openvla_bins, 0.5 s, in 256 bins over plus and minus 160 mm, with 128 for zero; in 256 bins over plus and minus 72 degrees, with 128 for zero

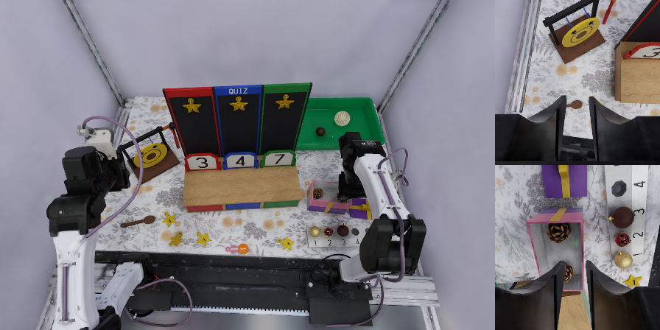R 317 92 933, 36 50 79, -16 87 -48, 27. L -348 20 794, -9 -41 91, 99 -8 6, 28. Camera 999, 1 -51 -86

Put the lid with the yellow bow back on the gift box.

209 144 161 127 128 128 119 128 128 128 128 128 128 85
